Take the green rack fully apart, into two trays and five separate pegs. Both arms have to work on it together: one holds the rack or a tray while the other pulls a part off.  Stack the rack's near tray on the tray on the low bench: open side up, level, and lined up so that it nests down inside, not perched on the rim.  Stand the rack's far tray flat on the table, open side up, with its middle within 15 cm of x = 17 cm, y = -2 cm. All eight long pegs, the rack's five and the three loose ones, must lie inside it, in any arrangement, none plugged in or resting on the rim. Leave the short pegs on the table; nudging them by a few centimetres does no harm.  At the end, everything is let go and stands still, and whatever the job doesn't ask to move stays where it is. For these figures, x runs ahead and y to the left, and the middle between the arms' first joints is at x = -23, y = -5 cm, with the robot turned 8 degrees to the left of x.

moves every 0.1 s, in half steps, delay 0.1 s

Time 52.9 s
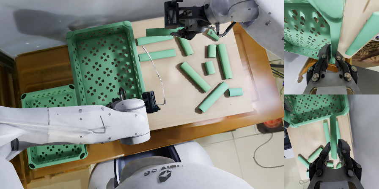C581 R525698331439579498498501600020e614645273 L478723270471594520521527406004e425631247

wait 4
R476504497502498501490 L501500498500502500540
R454508494502494501490 L501500498500502500540
R417514490498490499490 L502500501500500500529e512472516
R399522488499490498490 L502498501500500500509e516462522
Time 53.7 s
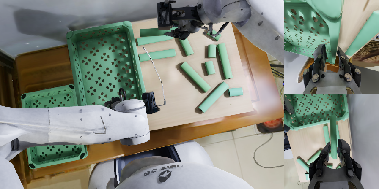C581 R518698330439579497495500600020e609645275 L478723270471594520521526406037e426630247

R387522487500488500490 L504470501
R386524489498488499490 L513450491
R386524489499490498490 L527436479497504491500
R385522488501490498490 L534432471493504481500e481436501
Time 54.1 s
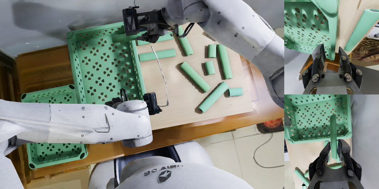C581 R491703328440579491486500599020e587647280 L481716267472594518520524405041e425623249

R403530489501490498490 L532458455484508462500e445446473
R421538493499492498490 L528484448476514447500
R454550499 L513528450477508458500
R477554499 L511560464485504473500
